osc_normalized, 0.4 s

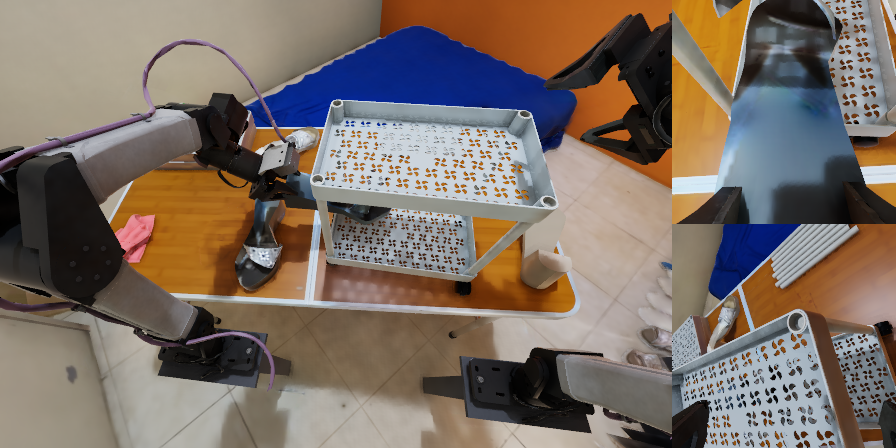R 296 -244 388, 60 34 -72, -29 -75 -59, 88. L 314 155 172, 6 -77 -64, -100 -1 -8, 39. Camera -28 11 620, 50 10 -86, 11 -99 -5

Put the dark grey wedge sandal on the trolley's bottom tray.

[-0.057, -0.284, -0.216, -0.152, 0.131, -0.030, -1.00, 0.013, -0.065, -0.020, -0.017, -0.002, -0.041, 1.00]
